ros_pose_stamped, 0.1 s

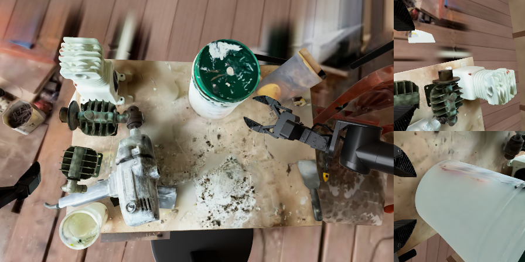R 502 -82 61, 54 64 -55, 84 -35 42, 64. L 330 535 255, 65 -14 -74, -21 -98 0, 105. Camera 288 199 859, 17 -12 -98, -1 -99 12
right_pose: {position: {x: 0.5017, y: -0.0824, z: 0.0606}, orientation: {x: -0.675, y: -0.565, z: -0.468, w: 0.084}}
right_gripper: {position: 0.0642}
left_pose: {position: {x: 0.3296, y: 0.5348, z: 0.2547}, orientation: {x: 0.929, y: -0.098, z: 0.355, w: 0.039}}
left_gripper: {position: 0.1052}

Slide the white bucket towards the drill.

right_pose: {position: {x: 0.5189, y: -0.0628, z: 0.0475}, orientation: {x: -0.672, y: -0.568, z: -0.467, w: 0.084}}
right_gripper: {position: 0.0627}
left_pose: {position: {x: 0.3296, y: 0.5345, z: 0.2545}, orientation: {x: 0.929, y: -0.098, z: 0.355, w: 0.039}}
